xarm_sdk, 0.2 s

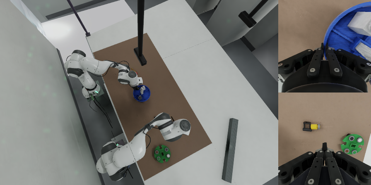R 539 -402 338, 1 1 -100, 0 -100 -1, 0. L 430 117 115, 1 -5 -100, 53 -85 5, 7. Camera 273 -331 1453, 13 28 -95, 91 -42 0
right.set_servo_cartesian([538.6, -402.1, 337.6, -179.5, -0.3, 0.1])
right.set_gripper_position(5)
left.set_servo_cartesian([430.1, 116.7, 115.4, 177.3, 1.0, 32.1])
left.set_gripper_position(68)

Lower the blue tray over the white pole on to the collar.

right.set_servo_cartesian([538.5, -402.2, 337.7, -179.5, -0.3, 0.1])
right.set_gripper_position(4)
left.set_servo_cartesian([430.6, 115.0, 105.5, 178.9, 0.5, 32.4])
left.set_gripper_position(0)
